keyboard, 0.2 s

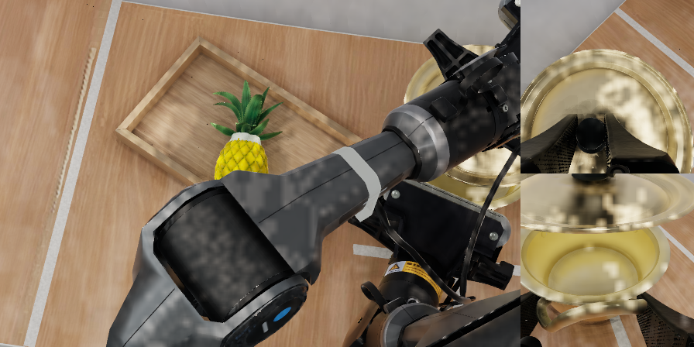R 197 857 340, 39 48 79, 90 -1 -43, 79. L 235 767 411, 28 86 42, 64 16 -75, 23. Camera 911, 0 92 40, 100 0 0

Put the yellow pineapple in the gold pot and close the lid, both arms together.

R> x6 L> a23 r12 w3 q3 x6
